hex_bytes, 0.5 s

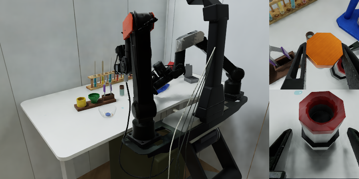R 35 461 1011, -82 53 -21, -25 0 97, 77. L -43 312 995, -6 35 93, 100 0 6, 42. Camera 501, 0 39 92, 100 0 0

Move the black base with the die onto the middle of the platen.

7AD80689F8008008002E5800800800800800800AF8
